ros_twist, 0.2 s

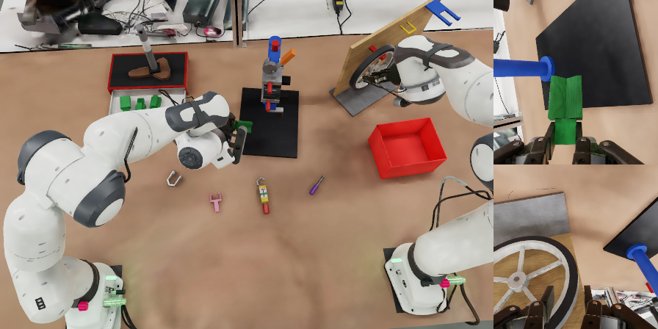R 607 -440 220, 49 42 -76, -47 86 18, 39. L 500 43 125, 65 -32 -69, -64 25 -73, 25. Camera -164 24 1267, 41 -2 -91, -6 -100 -1

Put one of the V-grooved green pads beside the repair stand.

right_twist: {linear: {x: 0.000, y: 0.000, z: 0.000}, angular: {x: 0.00, y: 0.00, z: 0.00}}
right_gripper: {position: 0.038}
left_twist: {linear: {x: -0.033, y: -0.069, z: 0.002}, angular: {x: 0.18, y: -0.15, z: -0.33}}
left_gripper: {position: 0.000}
